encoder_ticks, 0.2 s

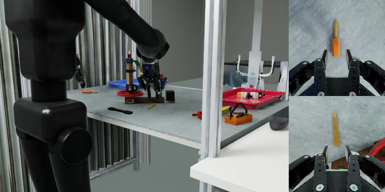R joints -44 -18 61 -79 -142 -33 -73, 431 -113 49, 20 6 -98, -28 96 0, 40. L joints -43 55 -69 -63 -31 -31 -34, 402 407 52, 26 -21 -94, -65 -76 -1, 40. Camera -503 -952 289, 71 68 -19, 69 -72 -1
1544,1843,2745,1151,436,1678,1219,40,1558,2669,1265,1332,1692,1691,1658,40

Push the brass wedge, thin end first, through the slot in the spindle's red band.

1544,1843,2745,1151,436,1678,1219,40,1556,2664,1263,1346,1696,1684,1653,40
